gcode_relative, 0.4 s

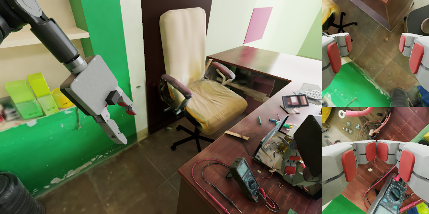R 389 -468 71, 14 -13 -98, -96 23 -17, 8. L 501 125 215, 18 -33 -93, -93 24 -27, 106. Base. Camera 73 2 607, 82 0 -58, 0 -100 0

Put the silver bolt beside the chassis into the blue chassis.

T1 G91 G1 X5.4 Y4.2 Z0.1 A-0.4 B-1.4 C-6.0 S6.9
